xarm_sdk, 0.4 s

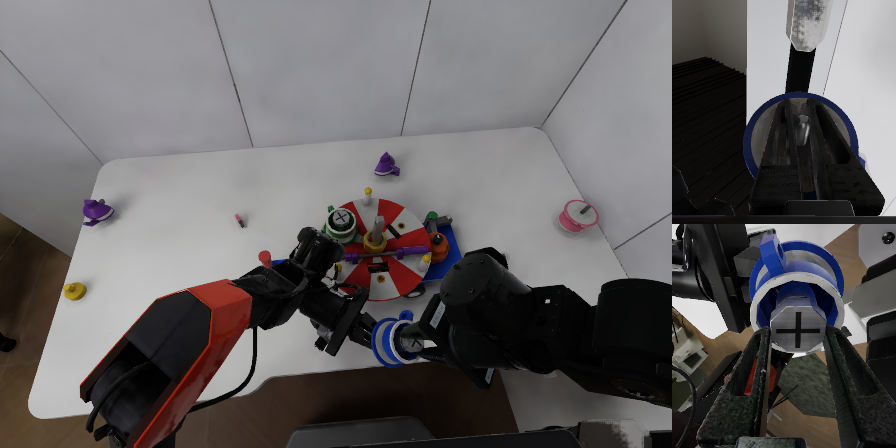R 160 -54 215, 19 45 -87, -62 -64 -46, 29. L 175 -25 149, -59 -80 -10, 81 -58 -11, 8. Camera 73 61 688, 51 -5 -86, -9 -100 0
right.set_servo_cartesian([159.7, -54.1, 215.1, -152.1, 9.0, -39.3])
right.set_gripper_position(259)
left.set_servo_cartesian([175.5, -24.8, 149.3, -131.0, 81.4, 103.0])
left.set_gripper_position(69)

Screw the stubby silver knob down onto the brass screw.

right.set_servo_cartesian([161.7, -52.4, 212.5, -164.1, 24.2, -79.2])
right.set_gripper_position(139)
left.set_servo_cartesian([175.1, -24.8, 150.0, -130.8, 81.5, 103.1])
left.set_gripper_position(0)
